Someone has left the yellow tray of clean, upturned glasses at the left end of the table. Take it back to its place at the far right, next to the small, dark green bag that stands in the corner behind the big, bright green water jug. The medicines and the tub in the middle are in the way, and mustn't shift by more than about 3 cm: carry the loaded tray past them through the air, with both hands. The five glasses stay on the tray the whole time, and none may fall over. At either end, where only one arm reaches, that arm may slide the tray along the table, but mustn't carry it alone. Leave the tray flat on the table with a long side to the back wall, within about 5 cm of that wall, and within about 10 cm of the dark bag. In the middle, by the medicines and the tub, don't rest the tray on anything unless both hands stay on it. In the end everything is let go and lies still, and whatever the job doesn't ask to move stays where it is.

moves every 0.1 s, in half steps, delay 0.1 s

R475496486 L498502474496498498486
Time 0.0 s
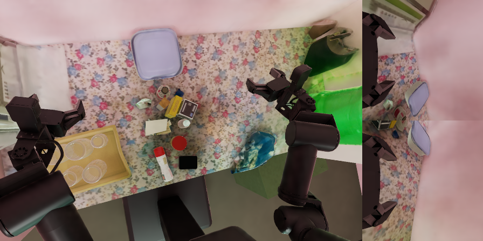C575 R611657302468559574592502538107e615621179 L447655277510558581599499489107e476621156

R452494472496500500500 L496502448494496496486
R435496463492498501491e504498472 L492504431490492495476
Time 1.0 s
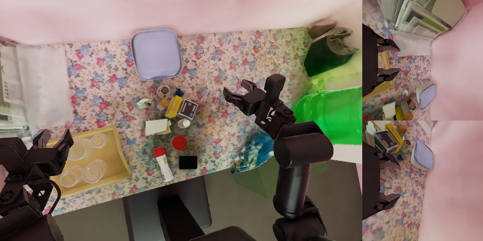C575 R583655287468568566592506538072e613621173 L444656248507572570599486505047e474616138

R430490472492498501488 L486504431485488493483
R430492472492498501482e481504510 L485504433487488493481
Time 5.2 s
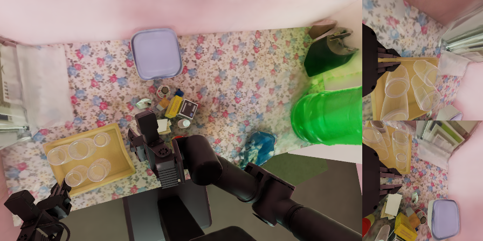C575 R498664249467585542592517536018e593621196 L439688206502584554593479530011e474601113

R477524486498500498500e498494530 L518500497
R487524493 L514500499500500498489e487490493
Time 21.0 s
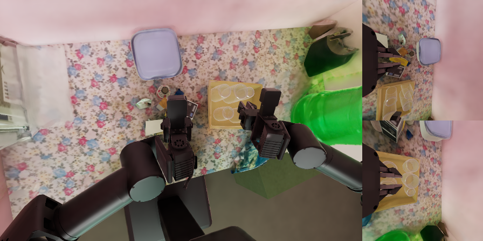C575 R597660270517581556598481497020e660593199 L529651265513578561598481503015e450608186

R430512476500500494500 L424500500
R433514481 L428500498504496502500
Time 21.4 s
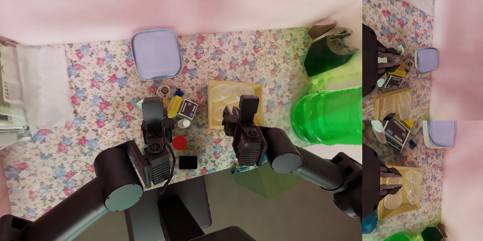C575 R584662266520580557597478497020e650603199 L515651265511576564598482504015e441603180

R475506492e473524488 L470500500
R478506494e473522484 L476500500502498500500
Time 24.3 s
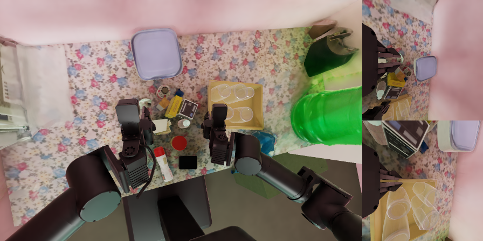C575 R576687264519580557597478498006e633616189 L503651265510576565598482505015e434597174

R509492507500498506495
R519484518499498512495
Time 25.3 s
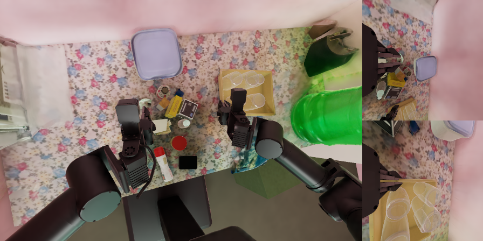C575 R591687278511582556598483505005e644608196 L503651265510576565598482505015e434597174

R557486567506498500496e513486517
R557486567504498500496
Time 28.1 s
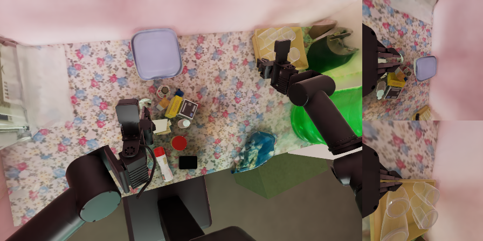C575 R638687325508580560596478516006e644597220 L503651265510576565598482505015e434597174

R498506496
R498506496
R498506496
R498506496
R498506496
R498506496
R498506494
R498506494
R498506496
R498506496
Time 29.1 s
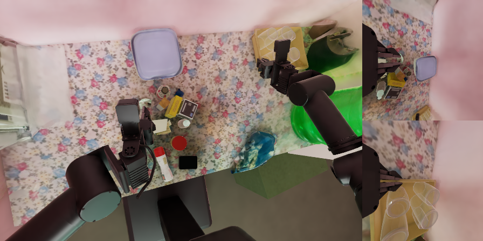C575 R638687325509580560596478516006e644597221 L503651265510576565598482505015e434597174

R498506496500500500514
R498506496500500500513
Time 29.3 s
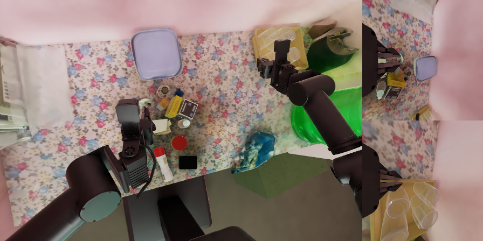C575 R638687325509580560596477516006e644597221 L503651265510576565598482505015e434597174

R498504496498500500510
hold
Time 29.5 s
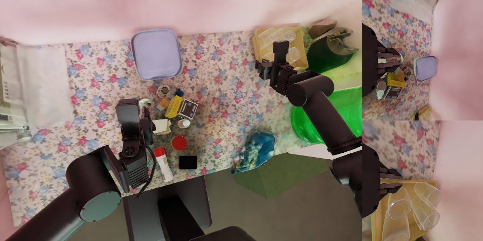C575 R638688324509580559596477516016e644597220 L503651265510576565598482505015e434597174

R498496504
R498496504
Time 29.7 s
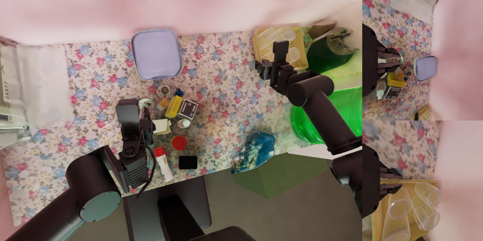C575 R638688324509580559596477516017e644597221 L503651265510576565598482505015e434597174

hold
R496472498
R493448491
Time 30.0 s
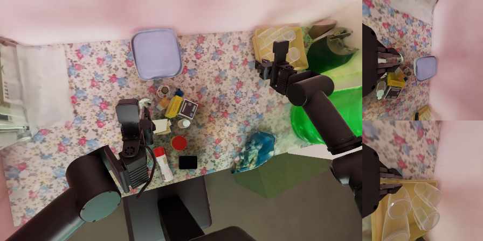C575 R637687324509580559596477516017e645597220 L503651265510576565598482505015e434597174

R497422482503500488500
R494408473504500476500
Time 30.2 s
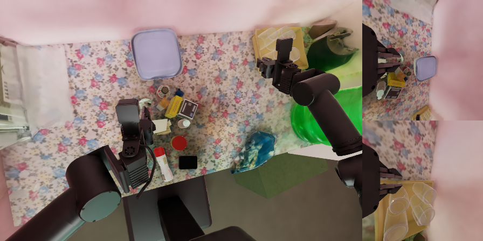C575 R636680323510580560596476516017e648595219 L503651265510576565598482505015e434597174

R489400465504498470500
R493398461505498468500
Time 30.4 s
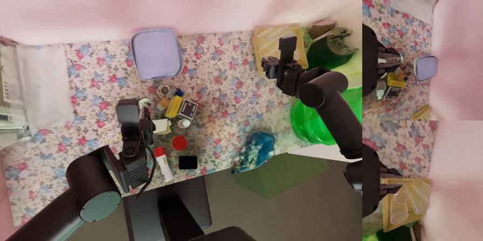C575 R636671320519577561593466515017e652593216 L503651265510576565598482505015e434597174

R496440474501498482500
R497482492e503504490
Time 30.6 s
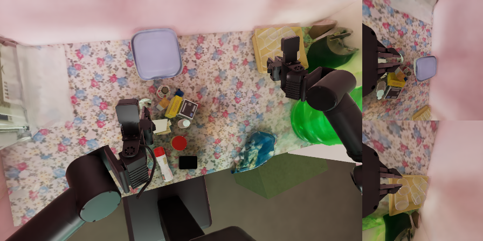C575 R635661317526574562589457514017e655591215 L503651265510576565598482505015e434597174

R504504494e497508492
R500504496
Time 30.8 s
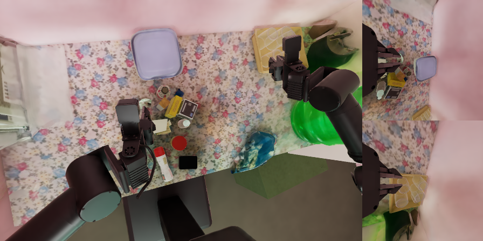C575 R635660317526574562589456515017e655591214 L503651265510576565598482505015e434597174

R500502496
hold
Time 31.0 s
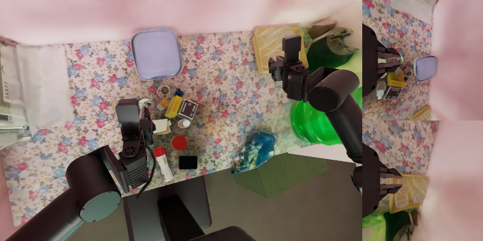C575 R635660316526574562589456515017e655592214 L503651265510576565598482505015e434597174

hold
hold
hold
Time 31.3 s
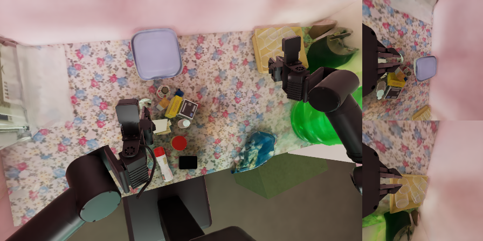C575 R635660316526574562589456515017e655592214 L503651265510576565598482505015e434597174

hold
hold
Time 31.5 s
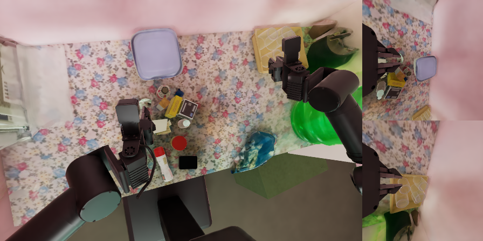C575 R635660316526574562589456515017e655592214 L503651265510576565598482505015e434597174

hold
hold
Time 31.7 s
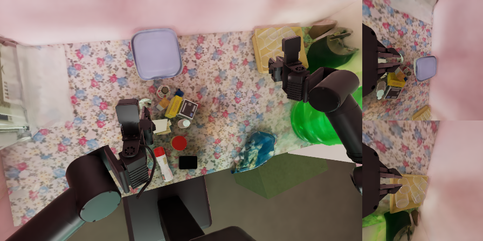C575 R635660316526574562589456515017e655592214 L503651265510576565598482505015e434597174

hold
hold
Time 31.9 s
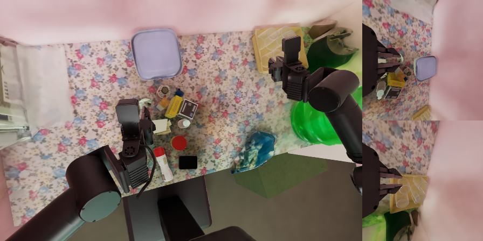C575 R635660316526574562589456515017e655592214 L503651265510576565598482505015e434597174

hold
hold
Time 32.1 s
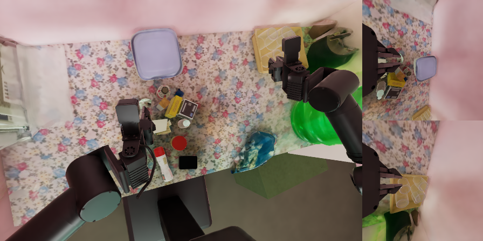C575 R635660316526574562589456515017e655592214 L503651265510576565598482505015e434597174

hold
hold
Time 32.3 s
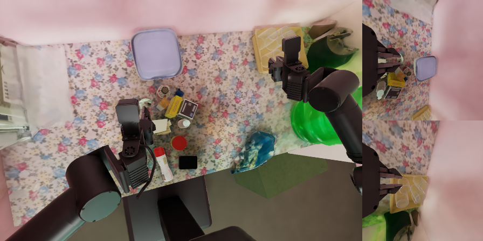C575 R635660316526574562589456515017e655592214 L503651265510576565598482505015e434597174

hold
hold
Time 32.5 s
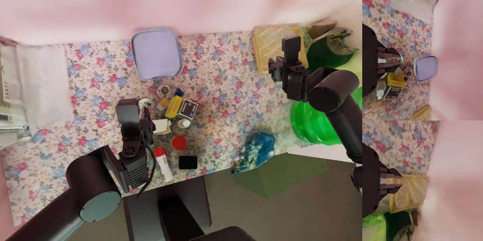C575 R635660316526574562589456515017e655592214 L503651265510576565598482505015e434597174

done
